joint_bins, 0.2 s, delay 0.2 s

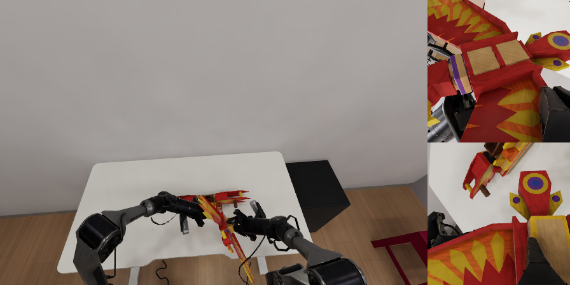R joints 9 72 -16 84 36 -19, 202 -142 214, 32 65 -69, -57 -45 -69, 31. L joints -36 109 -59 -83 44 -82, 244 -65 223, -7 -83 -55, 91 17 -37, 3. Camera -61 -56 1073, 63 -4 -77, -8 -100 -1

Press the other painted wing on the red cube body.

129 128 130 124 125 129 0 129 127 127 128 127 127 0
